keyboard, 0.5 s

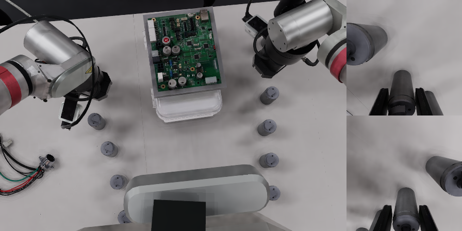R 243 890 294, -1 100 1, 78 0 62, 34. L -202 893 236, 0 100 0, -95 0 30, 34. Camera 944, 0 98 18, 100 0 0

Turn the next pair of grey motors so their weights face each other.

R> r3 e46 x10 L> r3 q35 x11
